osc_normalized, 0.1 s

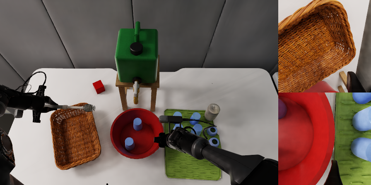R 273 -123 101, 33 0 -95, 0 -100 0, 55. L 373 366 170, 30 -38 -87, 94 -3 34, 14. Camera -6 -23 896, 54 4 -84, 5 -100 -2

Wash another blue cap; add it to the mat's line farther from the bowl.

[-0.005, 0.081, 0.002, 0.007, -0.006, -0.037, -0.12, 0.000, 0.000, 0.000, 0.000, 0.000, 0.000, 1.00]
